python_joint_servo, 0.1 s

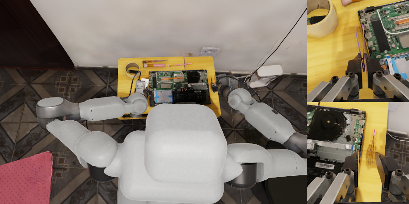R joints -45 20 -18 113 84 -29 29, 467 -267 90, 56 13 -82, 22 -97 0, 26. L joints 14 -41 61 -118 -97 7 -64, 434 120 73, 57 -6 -82, -11 -99 0, 5. Camera -36 53 1285, 30 1 -95, 5 -100 0
right.servo_j([-0.780, 0.351, -0.320, 1.974, 1.463, -0.508, 0.511])
right.gripper.move(0.026)
left.servo_j([0.236, -0.718, 1.071, -2.053, -1.693, 0.129, -1.118])
left.gripper.move(0.005)

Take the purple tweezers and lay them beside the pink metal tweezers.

right.servo_j([-0.730, 0.320, -0.331, 1.974, 1.363, -0.580, 0.329])
left.servo_j([0.185, -0.664, 1.089, -2.071, -1.664, 0.241, -0.981])
left.gripper.move(0.000)
